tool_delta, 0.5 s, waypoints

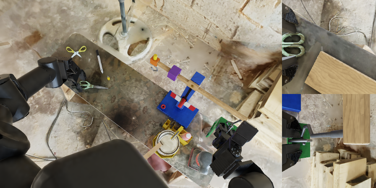R 369 794 145, 43 72 55, 79 0 -61, 12. L -341 985 438, 10 100 -1, 16 0 99, 48. Camera 995, 0 93 36, 100 0 0

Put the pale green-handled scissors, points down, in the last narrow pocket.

R503503498500501500494 L500500500500500500493
